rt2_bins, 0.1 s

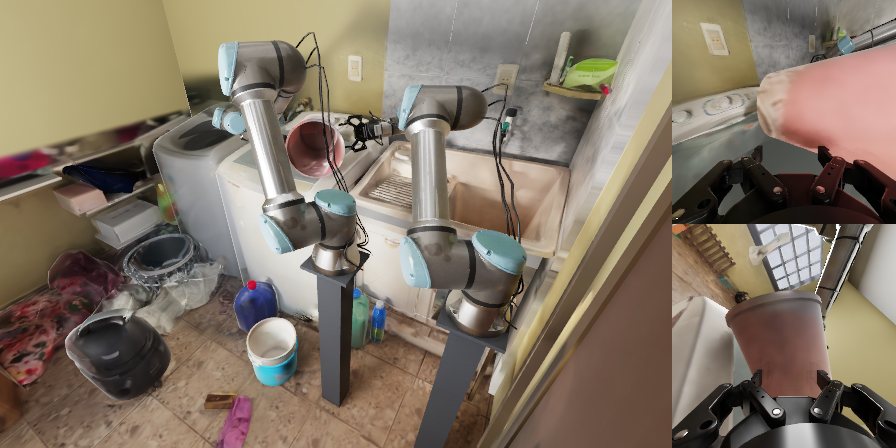R 490 477 999, -56 81 -16, 17 31 93, 88. L 409 681 961, 71 -54 -45, -63 -77 -8, 87. Camera -656 -177 1442, 71 42 -56, 51 -86 0

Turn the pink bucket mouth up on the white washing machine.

0 127 128 129 131 124 129 0 127 127 128 128 128 128 1
